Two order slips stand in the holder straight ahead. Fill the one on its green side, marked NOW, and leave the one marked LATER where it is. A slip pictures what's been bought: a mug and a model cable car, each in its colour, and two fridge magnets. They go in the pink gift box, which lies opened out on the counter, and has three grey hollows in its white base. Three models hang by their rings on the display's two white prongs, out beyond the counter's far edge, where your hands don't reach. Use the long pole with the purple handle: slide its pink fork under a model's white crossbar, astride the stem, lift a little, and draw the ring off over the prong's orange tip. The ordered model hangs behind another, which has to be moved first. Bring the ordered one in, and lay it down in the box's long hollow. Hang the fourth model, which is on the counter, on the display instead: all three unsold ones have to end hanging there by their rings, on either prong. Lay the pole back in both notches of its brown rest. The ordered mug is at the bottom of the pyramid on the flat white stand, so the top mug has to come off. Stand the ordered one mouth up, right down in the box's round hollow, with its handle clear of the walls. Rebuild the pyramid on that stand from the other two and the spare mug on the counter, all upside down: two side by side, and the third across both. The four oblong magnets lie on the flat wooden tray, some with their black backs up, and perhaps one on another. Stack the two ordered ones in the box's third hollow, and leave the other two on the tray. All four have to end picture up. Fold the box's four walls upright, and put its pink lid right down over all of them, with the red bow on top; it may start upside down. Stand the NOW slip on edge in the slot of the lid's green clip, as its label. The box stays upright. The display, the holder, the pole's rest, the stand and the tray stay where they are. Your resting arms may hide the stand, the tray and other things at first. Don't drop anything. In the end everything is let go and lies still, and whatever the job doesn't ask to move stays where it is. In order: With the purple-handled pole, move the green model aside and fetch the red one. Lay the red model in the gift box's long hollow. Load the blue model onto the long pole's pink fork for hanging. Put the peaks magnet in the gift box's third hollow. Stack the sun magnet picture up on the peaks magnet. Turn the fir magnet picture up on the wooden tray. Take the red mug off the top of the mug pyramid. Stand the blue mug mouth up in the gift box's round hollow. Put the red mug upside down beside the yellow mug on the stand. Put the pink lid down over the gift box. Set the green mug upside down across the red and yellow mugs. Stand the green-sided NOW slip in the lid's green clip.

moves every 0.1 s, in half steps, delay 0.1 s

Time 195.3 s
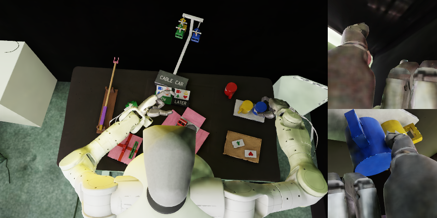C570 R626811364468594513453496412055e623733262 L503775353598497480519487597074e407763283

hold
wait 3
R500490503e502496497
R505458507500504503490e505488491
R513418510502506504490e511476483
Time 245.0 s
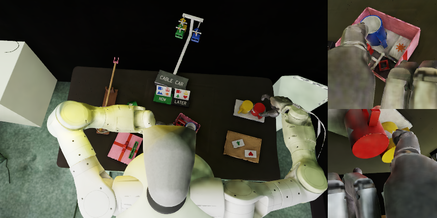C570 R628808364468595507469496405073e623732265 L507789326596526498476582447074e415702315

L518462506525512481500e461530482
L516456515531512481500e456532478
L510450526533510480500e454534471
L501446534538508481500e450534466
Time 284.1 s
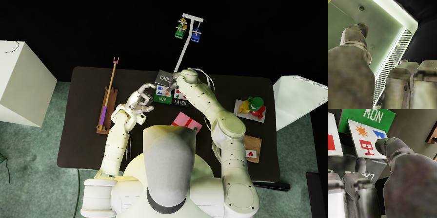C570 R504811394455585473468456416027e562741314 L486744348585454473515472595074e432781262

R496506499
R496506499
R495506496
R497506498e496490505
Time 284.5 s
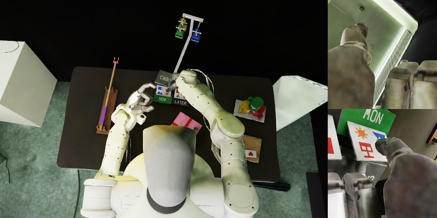C570 R503812394455585473468456416027e561741314 L486744348585454473515472595074e432781262

R498506499e495490506
R499504502
R496504499
hold
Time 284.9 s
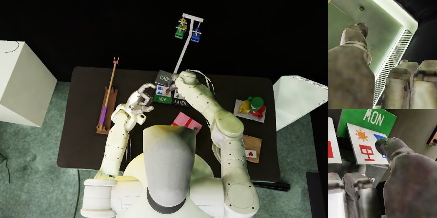C570 R502813393455585473468456416027e561740315 L486744348585454473515472595074e432781262

hold
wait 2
R500500500500500500495
R500500500500500500495
R500500500500500500493
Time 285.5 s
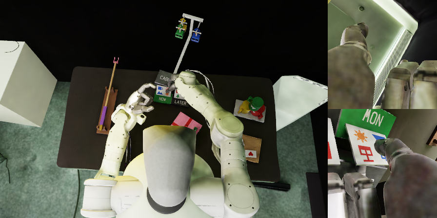C570 R502813393455585473468456416023e560741315 L486744348585454473515472595074e432781262

R500500500500500500493
R500500500500500500493
R500500500500500500494
R500500500500500500495
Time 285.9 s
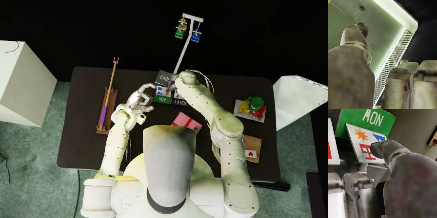C570 R502813393455585473468456416011e560741315 L486744348585454473515472595074e432781262

R500500500500500500495
hold
hold
hold
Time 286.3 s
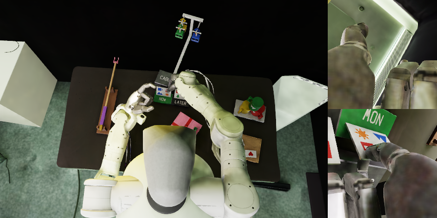C570 R502813393455585473468456416001e560740315 L486744348585454473515472595074e432781262

hold
R502492504
R502482507
R501478508
R501480508
R501480508
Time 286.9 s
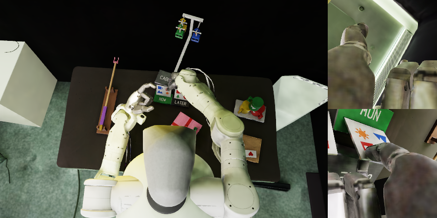C570 R502810395455585473468456416001e561739315 L486744348585454473515472595074e432781262

R501478508
R502486504
R502496501
hold
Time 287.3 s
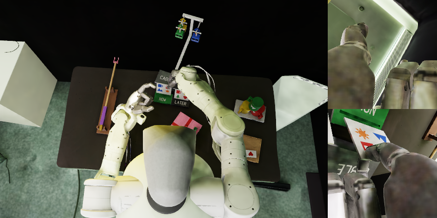C570 R503807396455585473468456416001e561738316 L486744348585454473515472595074e432781262

hold
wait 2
R503492502500496500500e504496501
R515468507506490502500e526486503
R533438510513480503500e557472502
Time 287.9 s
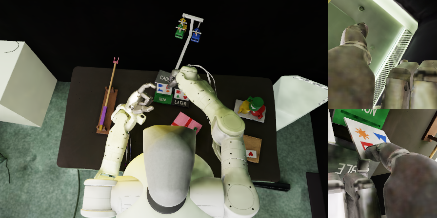C570 R503805396455585472470456415001e563736316 L486744348585454473515472595074e432781262

R551416507516472502500e578460498
R562402493519468502500e594452491
R570396473517464501500e606446479
R573398453514462498500e603442470
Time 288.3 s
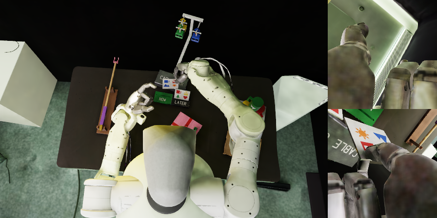C570 R514787395459587473492467406001e579728315 L486744348585454473515472595074e432781262

R570406438511464499500e598444460
R565422431508468499500e587452454
R555440431506474499500e570460453
R542456441504480498500e552470460
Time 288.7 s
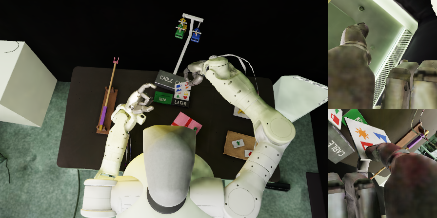C570 R527768381468590470517474405001e598717307 L486744348585454473515472595074e432781262

R525474466501490498500e529484477
R510490487e510494490
hold
hold
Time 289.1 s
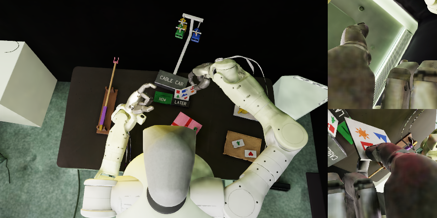C570 R531764374470590468523474406001e605714302 L486744348585454473515472595074e432781262

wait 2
R503508492503496500500e504502495
R508530473508486499500e519506482
R513556444514474496500e532512466
R514572412518464496500e544516451
